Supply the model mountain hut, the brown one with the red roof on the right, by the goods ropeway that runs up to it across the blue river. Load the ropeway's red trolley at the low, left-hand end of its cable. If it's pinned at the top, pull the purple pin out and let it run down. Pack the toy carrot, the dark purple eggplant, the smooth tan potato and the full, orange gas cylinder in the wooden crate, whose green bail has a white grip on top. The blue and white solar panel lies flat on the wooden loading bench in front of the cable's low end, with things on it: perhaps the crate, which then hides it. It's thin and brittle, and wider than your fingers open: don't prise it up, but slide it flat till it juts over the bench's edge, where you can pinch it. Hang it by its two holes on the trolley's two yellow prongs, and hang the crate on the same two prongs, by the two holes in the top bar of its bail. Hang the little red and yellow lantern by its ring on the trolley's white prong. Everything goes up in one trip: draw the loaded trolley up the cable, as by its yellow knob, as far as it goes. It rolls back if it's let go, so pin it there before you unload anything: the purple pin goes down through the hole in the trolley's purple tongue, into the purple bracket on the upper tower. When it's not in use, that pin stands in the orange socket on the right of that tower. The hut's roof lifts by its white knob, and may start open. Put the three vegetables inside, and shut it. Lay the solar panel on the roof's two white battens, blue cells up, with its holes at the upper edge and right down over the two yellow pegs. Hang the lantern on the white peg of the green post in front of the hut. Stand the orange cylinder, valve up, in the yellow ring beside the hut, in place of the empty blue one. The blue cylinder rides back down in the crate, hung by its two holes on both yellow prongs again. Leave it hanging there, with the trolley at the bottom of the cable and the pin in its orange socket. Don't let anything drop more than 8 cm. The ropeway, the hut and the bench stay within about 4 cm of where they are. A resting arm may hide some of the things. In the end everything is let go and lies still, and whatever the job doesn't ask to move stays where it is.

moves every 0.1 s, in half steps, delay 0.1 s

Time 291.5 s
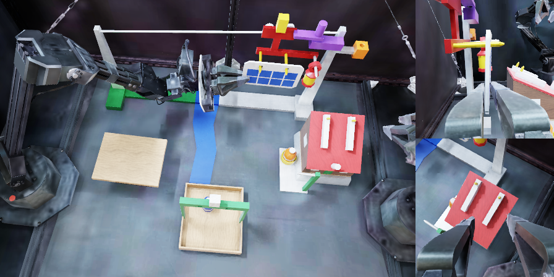C564 R590636332462564567588501548033 L523662374595469502501496400003

L495504482
L495504482
L495504482
L495504479
L495506482
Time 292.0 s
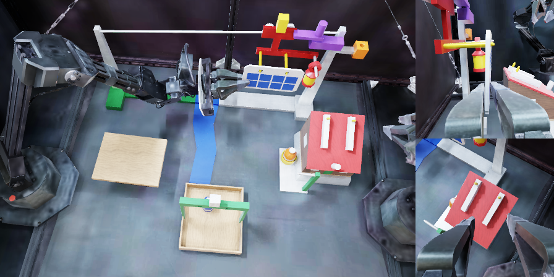C564 R590636332462564567588501548033 L523662371595469503501496400003

L495504479
L494506481
L494506484
L494508484
L495508482
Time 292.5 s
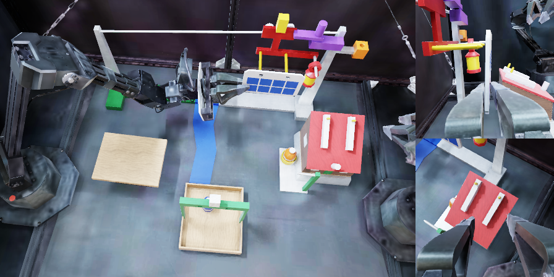C564 R590636332462564567588501548033 L523662368595469502501496400003

L494508484
L494508484
L495506482
L495508487
L494508491
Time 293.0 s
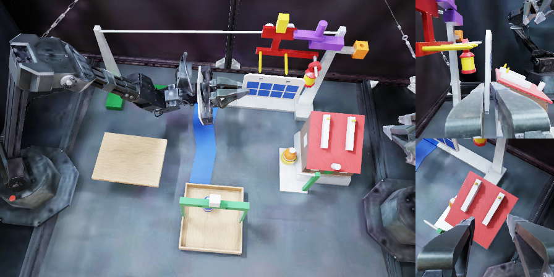C564 R590636332462564567588501548033 L523662365595469502501496400003

L495508497
L494508498
L494508498
L496508499
L496510499
L496508499
L496510499
L496510499
L496506499
L497504501
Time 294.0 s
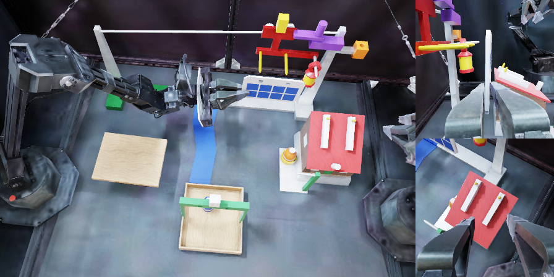C564 R590636332462564567588501548033 L522662364595469502501496400003

hold
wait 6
L498502482
L496500463
L498470450494500498498
L500442444488500496498
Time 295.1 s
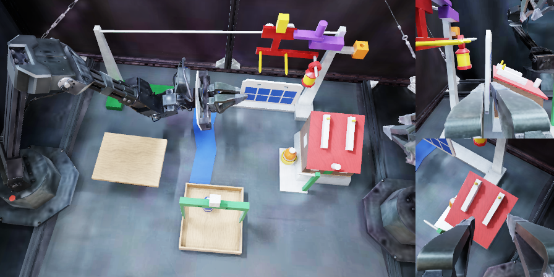C564 R590636332462564567588501548033 L522662361595470503502496400003

L536432447461500497498
L573434451434500500498
L606462445416504502498
L621482441408504502498
L626510444404504504498
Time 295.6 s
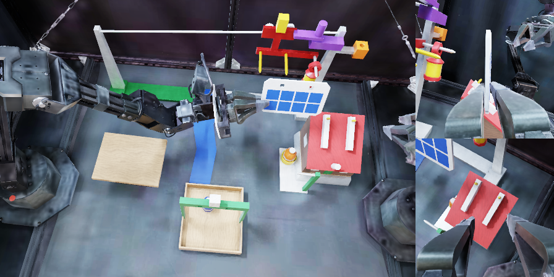C564 R590636332462564567588501548033 L534652349595474515502456410003

L625538446402504508498
L617550450416504505498
L610554454427504503498
L585550469454504500498
L560548483472504498498
